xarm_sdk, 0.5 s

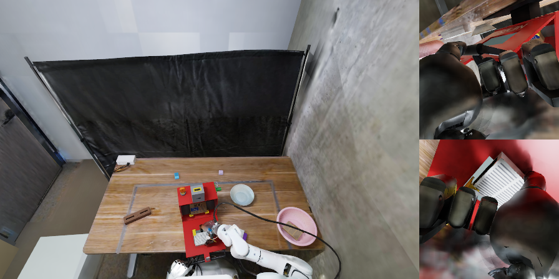R 341 -16 98, -24 27 -93, -96 -19 19, 64, tips -3 -121 247, -4 -201 248, 13 -140 144, 30 -147 140, 45 -146 122. L 223 47 69, 53 -66 -53, 73 3 69, 13, tips -36 147 235, -37 168 234, -17 145 148, 0 151 137, 18 158 128. Camera -85 -9 1340, 71 -4 -71, -5 -100 1
right.set_servo_cartesian([340.6, -16.0, 97.6, 168.5, 17.9, -82.5])
right.set_gripper_position(575)
right.move_thumb(-3.2, -121.3, 247.0)
right.move_index(-4.0, -201.0, 247.8)
right.move_middle(12.8, -139.7, 144.1)
right.move_ring(29.6, -147.0, 139.6)
right.move_little(45.1, -146.1, 122.3)
left.set_servo_cartesian([223.2, 46.9, 69.1, 127.9, 29.6, 59.8])
left.set_gripper_position(115)
left.move_thumb(-36.1, 146.9, 234.8)
left.move_index(-36.9, 168.2, 234.3)
left.move_middle(-16.7, 144.8, 148.4)
left.move_ring(-0.1, 151.2, 137.4)
left.move_little(18.2, 158.0, 127.9)

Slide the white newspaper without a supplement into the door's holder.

right.set_servo_cartesian([360.1, -14.5, 93.9, 168.6, 17.7, -82.8])
right.set_gripper_position(189)
right.move_thumb(-3.4, -120.7, 247.1)
right.move_index(-3.8, -200.5, 247.8)
left.set_servo_cartesian([225.4, 48.0, 73.0, 127.2, 29.5, 59.8])
left.set_gripper_position(0)
left.move_thumb(-36.1, 146.6, 234.9)
left.move_index(-36.9, 168.3, 234.4)
left.move_ring(-0.1, 151.2, 137.5)
left.move_little(18.1, 158.1, 127.8)
